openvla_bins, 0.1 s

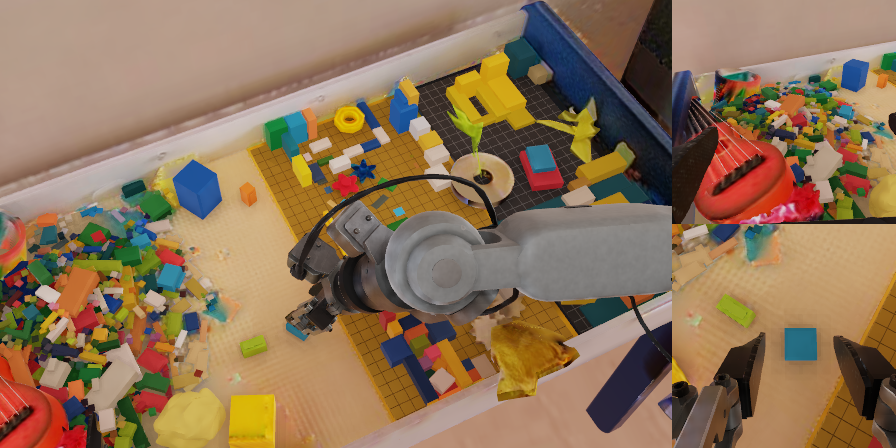R -42 103 986, -42 24 87, 57 -68 46, 47. L -295 198 788, -18 -64 74, 98 -17 9, 100. Camera 952, 0 -55 -83

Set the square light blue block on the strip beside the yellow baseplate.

128 130 130 128 128 128 121 128 128 129 128 128 128 255
